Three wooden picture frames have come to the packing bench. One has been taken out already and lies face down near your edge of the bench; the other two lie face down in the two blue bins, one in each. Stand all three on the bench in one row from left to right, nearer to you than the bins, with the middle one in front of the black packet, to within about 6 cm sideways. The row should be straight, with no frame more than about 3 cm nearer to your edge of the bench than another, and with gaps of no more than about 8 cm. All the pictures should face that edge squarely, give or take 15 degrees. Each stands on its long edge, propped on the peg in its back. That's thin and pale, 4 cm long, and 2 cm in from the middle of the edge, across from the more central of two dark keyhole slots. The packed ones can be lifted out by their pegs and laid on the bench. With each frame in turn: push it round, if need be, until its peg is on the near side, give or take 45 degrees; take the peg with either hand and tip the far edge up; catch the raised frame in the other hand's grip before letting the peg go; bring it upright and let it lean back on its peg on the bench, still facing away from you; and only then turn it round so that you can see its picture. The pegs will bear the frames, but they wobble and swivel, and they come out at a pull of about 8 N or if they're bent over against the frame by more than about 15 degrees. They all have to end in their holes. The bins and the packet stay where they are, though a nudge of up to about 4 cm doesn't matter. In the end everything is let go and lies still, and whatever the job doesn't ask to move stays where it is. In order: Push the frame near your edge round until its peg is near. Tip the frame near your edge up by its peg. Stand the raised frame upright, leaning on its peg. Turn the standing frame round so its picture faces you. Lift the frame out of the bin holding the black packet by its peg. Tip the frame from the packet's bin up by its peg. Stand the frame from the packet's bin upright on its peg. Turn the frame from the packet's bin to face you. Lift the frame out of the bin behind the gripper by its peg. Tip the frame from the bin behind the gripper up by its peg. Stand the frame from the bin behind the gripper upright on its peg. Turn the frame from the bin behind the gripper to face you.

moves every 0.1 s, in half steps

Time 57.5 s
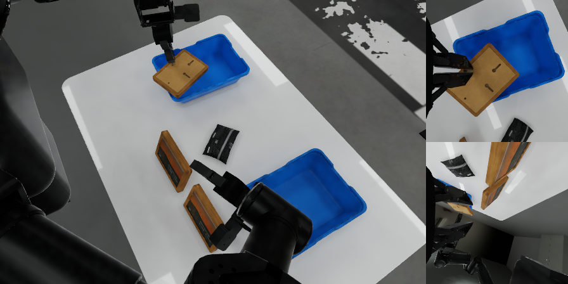C561 R486684338433534566456410501039e497602249 L461700444508600502512501401007e387617438

R480500511505530528500 L472500473500476500495
R478502509500528527500 L468500466500472500495e449498510
R478500509492526528500 L460502454500468500495e432490516
R477502505486522528500 L454500450503464501495
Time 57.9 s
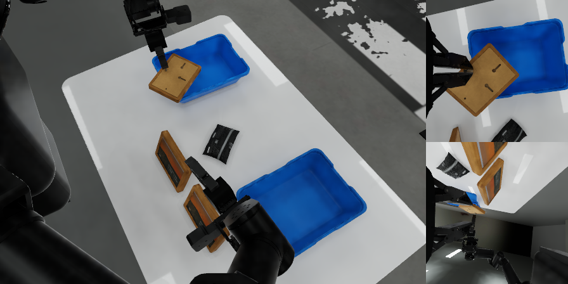C561 R482684341442523578475404510038e494605244 L455699436508600504534501406007e377618439

R475500506480518530500 L448502435498462501495
R475502506476516531500 L446502429498460501495
R474504504474516529495 L448498429500460500495
R474504504474516529495 L449498426500460500495
